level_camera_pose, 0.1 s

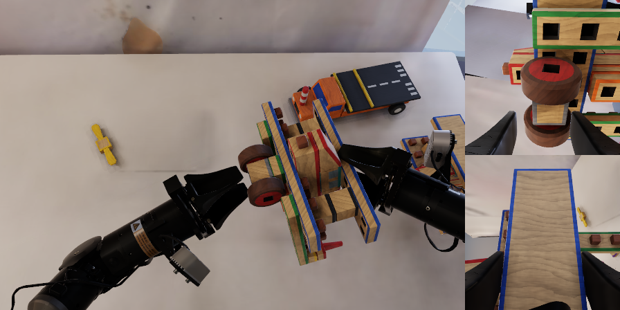R 172 528 272, -80 20 56, 21 98 -4, 63. L 3 508 229, 87 -17 47, 21 98 -4, 45. Camera 845, 0 88 48, 100 0 0
R543632318420520556521598496063 L501627307587483547521598496045

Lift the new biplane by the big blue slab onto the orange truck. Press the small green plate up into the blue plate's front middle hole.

R543632319420519557520598495023 L499628305587484547520598496045
